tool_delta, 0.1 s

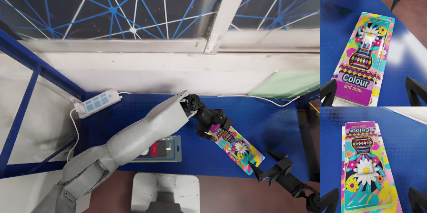R 381 685 -18, -43 59 68, 84 -2 55, 89. L 220 668 91, 66 62 -43, -54 -1 -84, 89. Camera 776, -4 96 29, 100 4 0

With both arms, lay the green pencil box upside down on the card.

R502499493495502506501 L506514481506503497501
